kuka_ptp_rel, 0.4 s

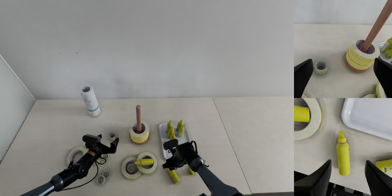R joints 19 72 -38 1 56 -2, 190 -233 106, 10 2 -99, 33 -94 2, 56. L joints -38 70 -26 -38 -18 17, 302 120 193, 83 -38 -40, -33 -92 20, 99. Camera -92 -54 963, 66 -4 -75, -4 -100 2

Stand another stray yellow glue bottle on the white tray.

R: PTP_REL {A1 2.03, A2 15.37, A3 -6.30, A4 0.29, A5 5.28, A6 -0.26}
R: GRIP(55.0)
L: PTP_REL {A1 27.04, A2 -18.74, A3 1.64, A4 17.96, A5 27.19, A6 -9.12}
L: GRIP(99.4)
